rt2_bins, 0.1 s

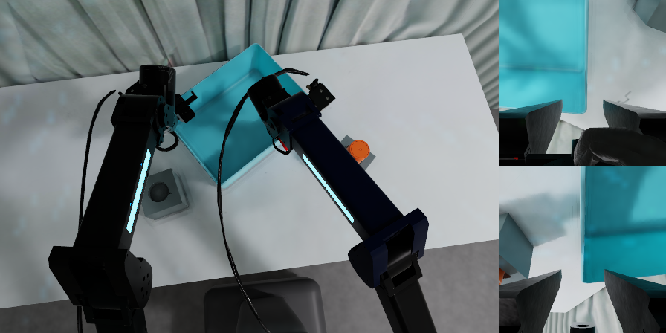R 532 -100 136, 38 -35 -86, 81 57 13, 47. L 552 206 144, 35 11 -93, -55 83 -11, 47. Camera 245 42 827, 26 -2 -96, -9 -100 0

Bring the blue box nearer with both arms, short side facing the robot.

0 128 127 128 127 127 126 131 128 129 128 128 128 128 132
